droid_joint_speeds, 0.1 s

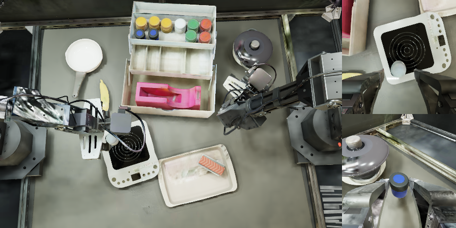R joints -4 22 40 -45 85 160, 163 -293 57, 65 -62 -43, -69 -73 1, 30. L joints -3 -14 44 2 44 -1, -2 164 108, -1 -29 -96, -100 1 0, 49. Camera -185 -2 943, 27 -1 -96, -4 -100 0

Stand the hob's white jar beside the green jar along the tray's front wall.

[0.01, -0.01, 0.00, 0.01, 0.01, 0.00, 0.70, 0.00, 0.00, 0.01, 0.00, -0.01, -0.01, 0.24]
